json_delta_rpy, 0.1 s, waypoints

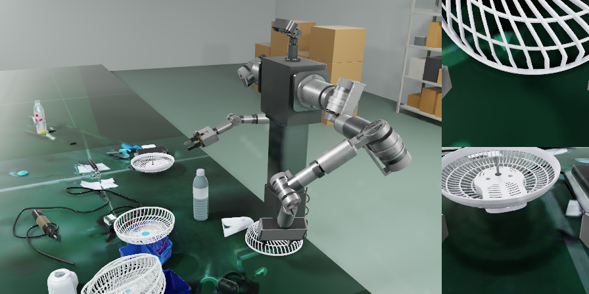R 373 -419 116, 93 0 -37, -1 -100 -1, 80. L 313 521 63, -14 -53 -84, -96 28 -2, 80. Camera 934 1681 901, -32 -88 -34, -94 34 0

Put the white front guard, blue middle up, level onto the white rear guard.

{"right": {"rotation": {"roll": 0.1, "pitch": 0.0, "yaw": 0.0}}, "left": {"position": {"x": -6.5, "y": 2.3, "z": -4.0}, "rotation": {"roll": 0.3, "pitch": 1.1, "yaw": 0.4}}}
